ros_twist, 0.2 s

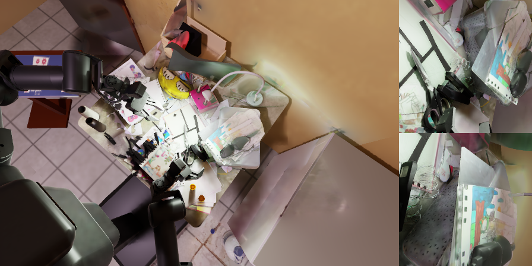R 402 -63 67, 89 -4 -45, -5 -100 0, 107. L 407 162 171, 29 -64 -71, -91 -41 0, 42. Camera 323 -159 892, 19 19 -96, 70 -71 0

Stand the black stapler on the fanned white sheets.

right_twist: {linear: {x: 0.009, y: 0.017, z: -0.016}, angular: {x: 0.00, y: 0.01, z: -0.06}}
right_gripper: {position: 0.106}
left_twist: {linear: {x: 0.000, y: 0.000, z: 0.000}, angular: {x: 0.00, y: 0.00, z: 0.00}}
left_gripper: {position: 0.042}
